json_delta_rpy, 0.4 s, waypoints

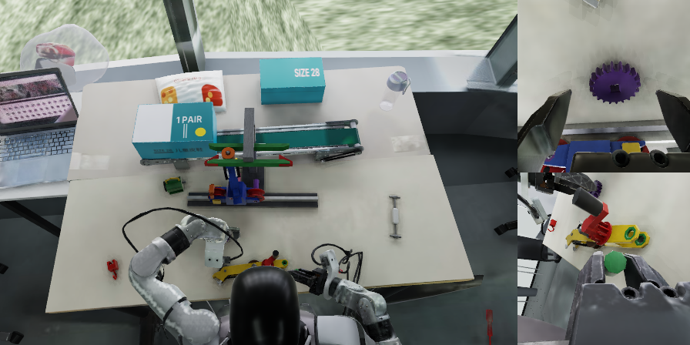R 165 -72 49, 41 83 -38, 35 -52 -78, 17. L 287 125 31, 25 -3 -97, 14 99 1, 78. Camera -30 8 1063, 45 0 -90, -3 -100 -2

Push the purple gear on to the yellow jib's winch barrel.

{"right": {"position": {"x": -0.1, "y": 0.0, "z": -0.1}, "rotation": {"roll": 0.0, "pitch": 0.1, "yaw": 0.0}, "grip": 0.00}, "left": {"position": {"x": 2.9, "y": 0.0, "z": -13.1}, "rotation": {"roll": 0.1, "pitch": -0.1, "yaw": 0.1}}}
